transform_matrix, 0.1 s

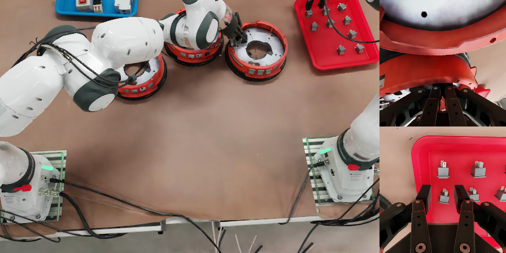R 582 -528 77, -13 -1 -99, 10 -100 0, 38. L 470 -240 50, 13 -55 -83, 96 -13 24, 0. Camera -249 8 1085, 34 -2 -94, -7 -100 0
right matrix: 0.986 0.100 -0.131 0.582 0.099 -0.995 -0.008 -0.528 -0.131 -0.005 -0.991 0.077; gripper: 0.038
left matrix: 0.238 0.963 0.129 0.470 0.827 -0.132 -0.547 -0.240 -0.509 0.237 -0.827 0.050; gripper: 0.000

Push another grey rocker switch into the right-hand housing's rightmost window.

right matrix: 0.987 0.097 -0.132 0.579 0.096 -0.995 -0.007 -0.529 -0.132 -0.006 -0.991 0.076
left matrix: 0.235 0.967 0.103 0.461 0.845 -0.151 -0.512 -0.226 -0.480 0.207 -0.853 0.026
